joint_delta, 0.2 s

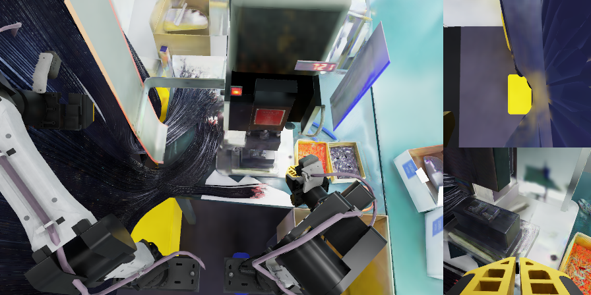R joints -49 88 18 9 -64 -59, 260 -204 118, 82 43 -38, 47 -88 -1, 2. L joints 40 89 109 -88 18 37, 273 295 385, 47 -1 -88, -2 -100 0, 94. Camera -26 -29 898, 41 2 -91, 3 -100 0

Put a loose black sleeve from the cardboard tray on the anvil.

R545522459616460638498
